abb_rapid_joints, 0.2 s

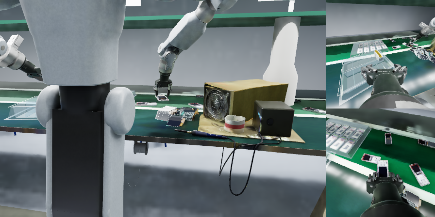R joints -156 -60 85 84 121 -21 25, 621 -113 69, 46 19 -87, 37 -93 0, 57. L joints 128 -72 -74 -137 -29 30 30, 306 337 184, 80 -22 -55, -26 -97 1, 102. Camera -615 -354 323, 95 18 -25, 19 -98 0
T_ROB_R: MoveAbsJ [-156.1,-60.0,84.9,83.5,120.8,-20.9,24.6], vmax, fine, tool0;
T_ROB_R: g_MoveTo 57.0;
T_ROB_L: MoveAbsJ [128.2,-72.3,-73.7,-136.6,-28.9,29.7,30.1], vmax, fine, tool0;
T_ROB_L: g_MoveTo 101.8;

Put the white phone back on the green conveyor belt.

T_ROB_R: MoveAbsJ [-159.9,-66.0,87.6,69.9,128.4,-21.5,28.7], vmax, fine, tool0;
T_ROB_R: g_MoveTo 46.2;
